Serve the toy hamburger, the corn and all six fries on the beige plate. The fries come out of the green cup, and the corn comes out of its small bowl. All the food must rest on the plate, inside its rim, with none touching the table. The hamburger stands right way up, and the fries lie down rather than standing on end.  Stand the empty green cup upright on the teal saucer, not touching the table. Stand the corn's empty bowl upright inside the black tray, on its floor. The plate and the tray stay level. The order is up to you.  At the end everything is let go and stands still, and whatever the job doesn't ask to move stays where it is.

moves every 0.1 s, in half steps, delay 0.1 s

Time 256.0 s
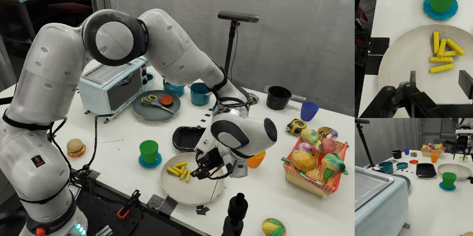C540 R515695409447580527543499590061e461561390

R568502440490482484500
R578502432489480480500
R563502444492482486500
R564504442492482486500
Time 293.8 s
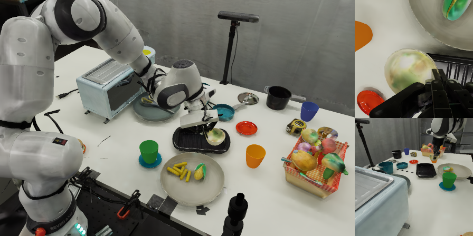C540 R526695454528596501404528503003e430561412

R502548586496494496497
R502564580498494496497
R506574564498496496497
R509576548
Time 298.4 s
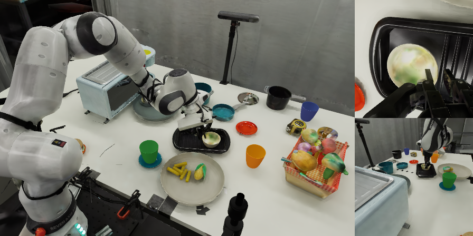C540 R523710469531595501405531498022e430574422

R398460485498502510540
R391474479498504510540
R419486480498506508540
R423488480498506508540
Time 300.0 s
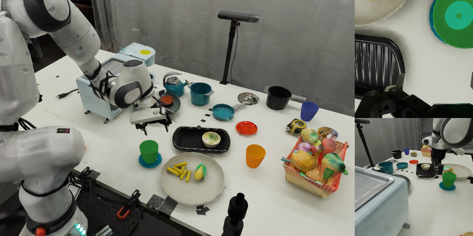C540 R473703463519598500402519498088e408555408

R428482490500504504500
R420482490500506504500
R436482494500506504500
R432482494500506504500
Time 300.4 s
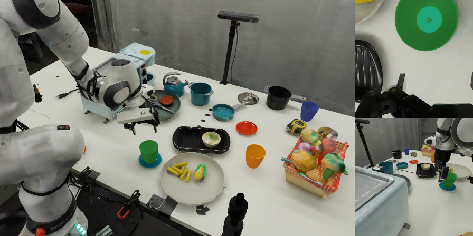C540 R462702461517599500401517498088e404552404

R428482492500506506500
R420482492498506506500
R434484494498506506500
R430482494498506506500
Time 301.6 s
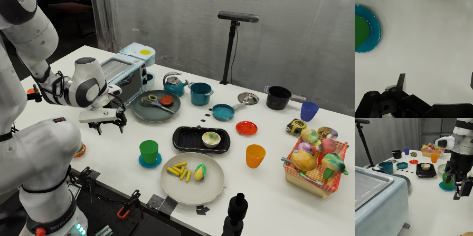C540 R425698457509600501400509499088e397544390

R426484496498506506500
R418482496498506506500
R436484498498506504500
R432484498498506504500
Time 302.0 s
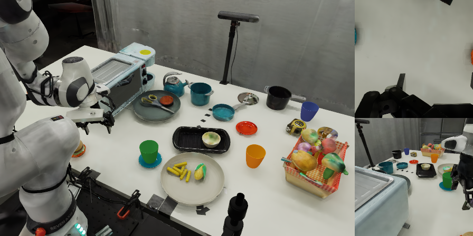C540 R413697456506600501400506499088e397542386

R430484498498508506500
R424482498498508506500
R436484498498506504500
R440486500498506504500
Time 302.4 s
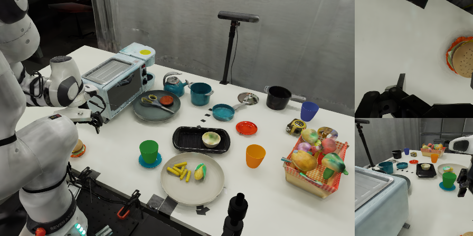C540 R403696455504600501400504500088e396541384

R450488499498506504500
R454488501498506502500
R460488503496506502500
R466490503496506502500
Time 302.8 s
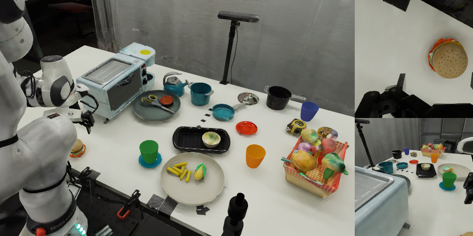C540 R394695453501600501400501500088e396541382

R472490505498506502500
R478490509498506502500
R478490509498506500500
R478490509498508500500
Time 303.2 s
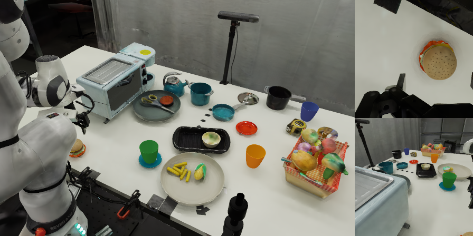C540 R391695453500600501400500500088e395540381

R478492509498508500500
R484492508498506500500
R490492510498506500500
R494492510498506500500
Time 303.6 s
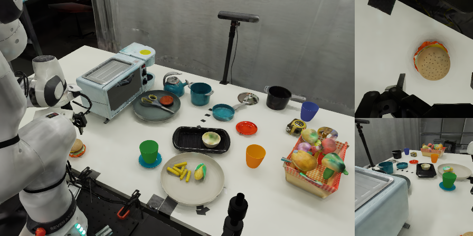C540 R388695452500600501400500500088e395540381

R496492512498506500500
R496492512498506500500
R496492510496506500500
R498494510
R500494510
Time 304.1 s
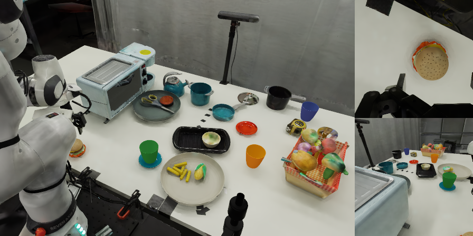C540 R387694453499600500400499502088e395540380

R504498510
R506500506
R506502502
R504502500
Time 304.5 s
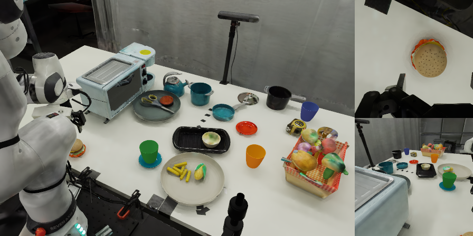C540 R387693454499600500400499503088e396540381

hold
hold
hold
R500518500
R500534498
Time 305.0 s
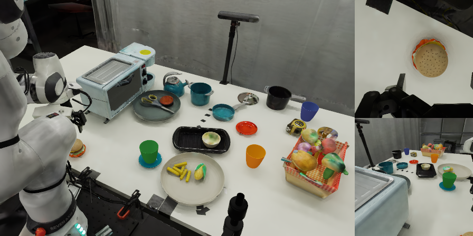C540 R387693454500600499400500503088e395541381

R502560500
R504576504
R508574510504498496500
R510572512504498494500
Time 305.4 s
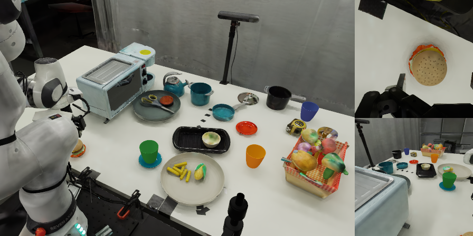C540 R386701452498600498400498504088e391544386

R510562514506498496500
R508554514506498498500
R510544514506498498500
R510536514506498498500
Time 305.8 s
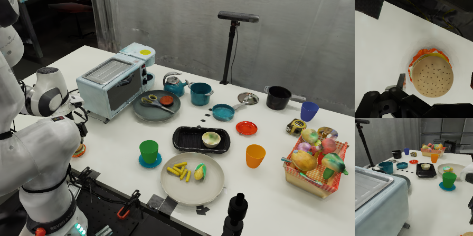C540 R386708452499600498400499504088e386548391

R510530512506498498500
R510528512506498498500
R510528510506498498500
R510522510506498498500
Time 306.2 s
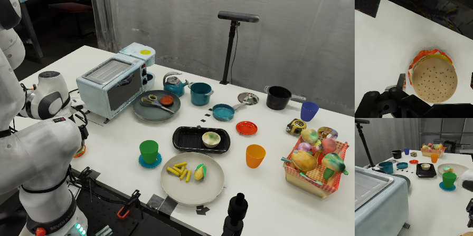C540 R386712452499600498400499504087e384551395

R510522508
R510520508
R510516508
R512512508
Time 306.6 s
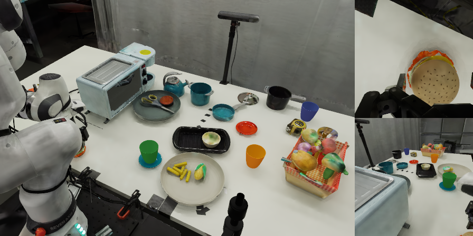C540 R386714452499600498400499504087e384552397

R512510508
R512508508
R510508506
R506506504
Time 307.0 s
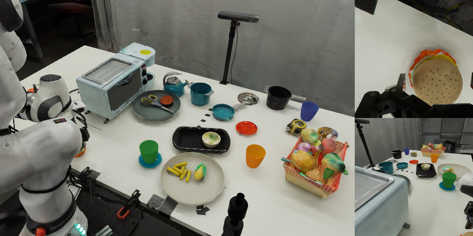C540 R387715453500600499400500503087e383553398

R502502502
hold
hold
hold
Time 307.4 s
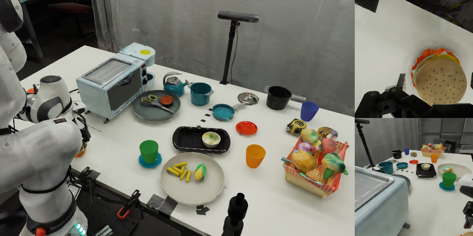C540 R388715454500600500400500503087e383554398

hold
R500498498500500500460
R500498498498500500460
R500498498500500500460
R500498498498500500460
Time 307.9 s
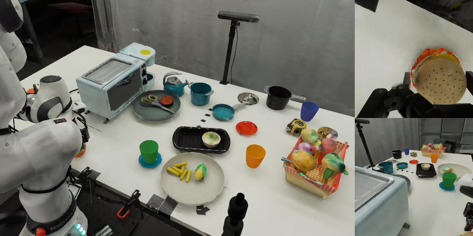C540 R388715454500600500400500503071e383554398

R500498498498500500460
R500500498498500500460
R500500498498500500460
R500500498498500500460
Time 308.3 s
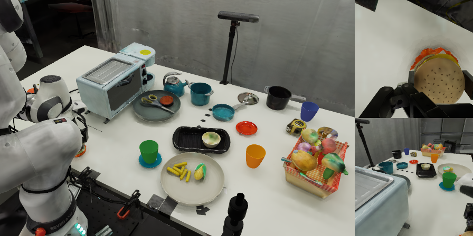C540 R388715454500600500400500503065e383554398

hold
hold
hold
hold
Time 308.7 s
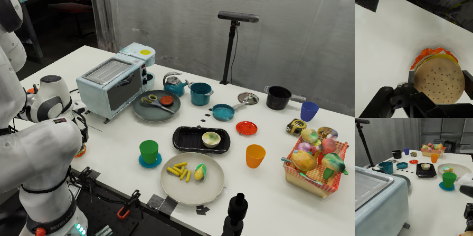C540 R388715453500600500400500503065e383553398

R500488500
R500476500
R498446500
R494418498
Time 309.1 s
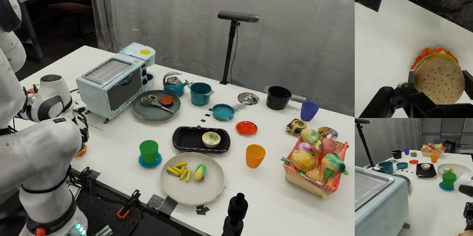C540 R388714454501600499400501502065e383553396

R492396494
R490384484502502506490
R489412476500502508490
R487444472500504508490
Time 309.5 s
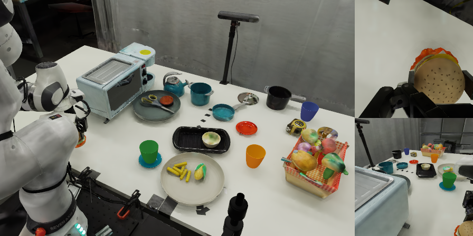C540 R389700457503600500400503501065e386546388

R489472474498504508490
R493488480
R496494486
R496494490
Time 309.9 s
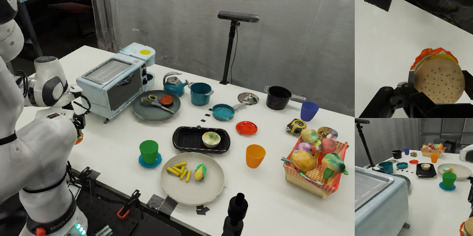C540 R388697455501600499400501502065e390543384

R496494492
R496494496
R496494498
hold
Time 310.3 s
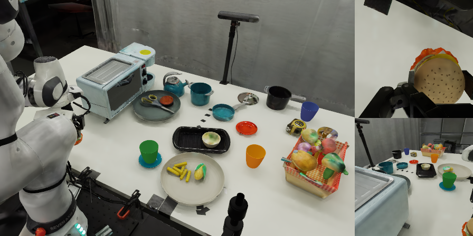C540 R388697453500600499400500503065e391542383

hold
hold
R504502502
R504502504
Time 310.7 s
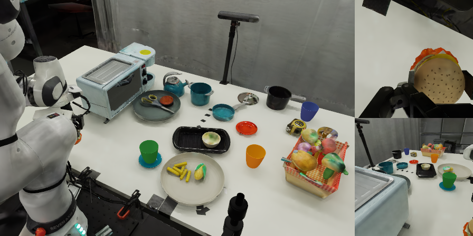C540 R387696453499600499400499503065e392542382

R504502504
R504502504
R504502504
R502502504
R502502504
R502502504
R502502502
R502502502
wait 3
R522494501
R544486501500502498490
R568476500
R580466496500508502490
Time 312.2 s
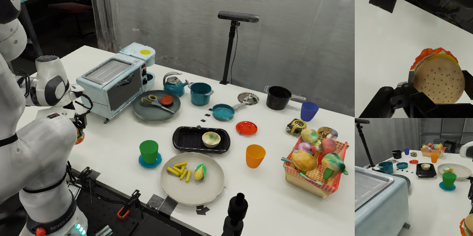C540 R392696454501600500400501502065e394541382

R580460490500508506490
R550464487498508508490
R544462483498508510490
R546462483496508510490
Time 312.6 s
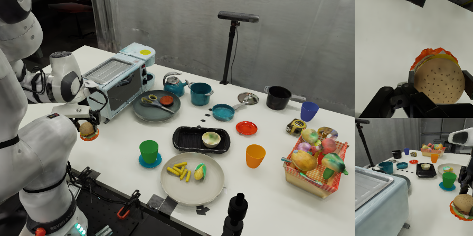C540 R407692456504600501400504505065e402539380

R560460482496508510490
R544466483496508510490
R548466483496508510490
R552464483496508510490
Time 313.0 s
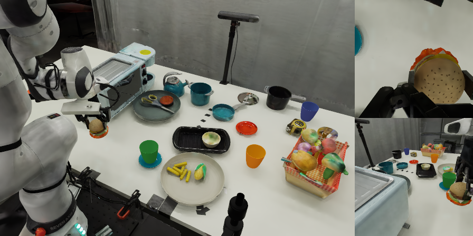C540 R417688455504600501400504507065e411537377

R562462484496508510490
R546468487498508510490
R550470485498508510490
R556472481498508508490
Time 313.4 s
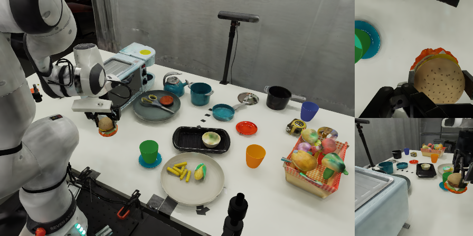C540 R428684454503600501401503510065e421536372

R569474476496508506490
R550478481496506506490
R551480477498506506490
R557482472498504506490
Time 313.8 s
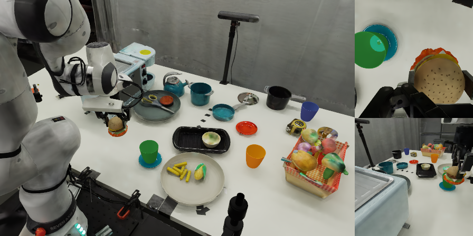C540 R438682452503600501401502514065e426536368

R571484466498504506490
R553488471498504506490e527502463
R555490469498502508490e525502465
R557492464498502506490
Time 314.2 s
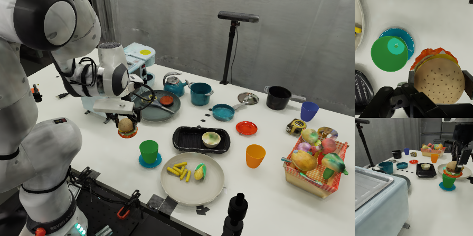C540 R450681448503600501402502518065e430536364

R567494460496502506490
R551494467496502506490
R555494467498502506490
R561492466498502506490
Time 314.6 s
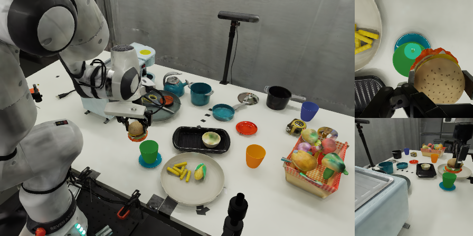C540 R460681443502600501402502520065e431536361

R575490464
R559490472
R559494468498502506490
R561498464
